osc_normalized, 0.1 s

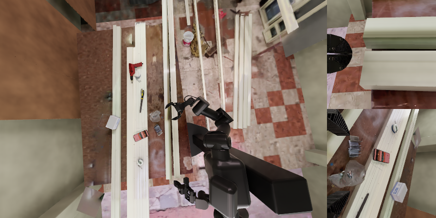R 274 -434 264, 75 33 -57, 41 -91 1, 105. L 278 295 31, 53 -6 -85, -84 7 -53, 0. Camera 318 -407 1231, -1 -8 -100, -99 12 0

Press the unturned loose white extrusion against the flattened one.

[0.000, 0.000, 0.000, 0.000, 0.000, 0.000, -1.00, 0.055, -0.011, -0.012, -0.002, 0.010, 0.000, 1.00]
